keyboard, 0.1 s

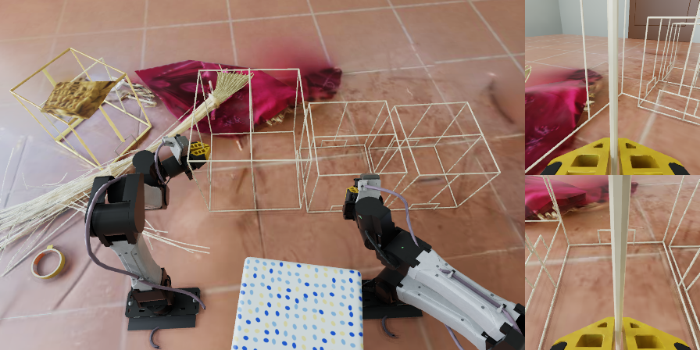R 259 790 399, -3 41 91, 100 -1 4, 3. L -167 783 533, 83 -2 55, 55 -2 -84, 3. Camera 948, 0 87 49, 100 0 0

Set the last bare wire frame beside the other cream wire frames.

R> x3 L> x3
